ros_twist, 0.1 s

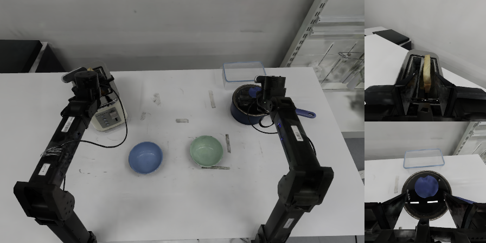R 531 -332 138, 69 -4 -72, -6 -100 0, 88. L 550 308 228, 83 31 -46, 43 -88 19, 41. Camera -1 -21 862, 51 -1 -86, -2 -100 0

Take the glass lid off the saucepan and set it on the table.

right_twist: {linear: {x: 0.020, y: 0.002, z: -0.026}, angular: {x: 0.00, y: 0.00, z: 0.00}}
right_gripper: {position: 0.088}
left_twist: {linear: {x: 0.024, y: 0.014, z: -0.022}, angular: {x: 0.00, y: 0.00, z: 0.00}}
left_gripper: {position: 0.038}
